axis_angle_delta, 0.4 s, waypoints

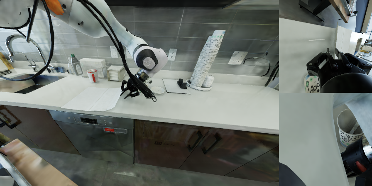R 546 -187 59, -25 59 -76, -23 73 64, 30. Camera 161 -459 374, 78 32 -53, 40 -92 3

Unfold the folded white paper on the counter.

position: 0.0 0.2 0.1; rotation: -0.26 0.13 -0.96 0.3; gripper: 0.0
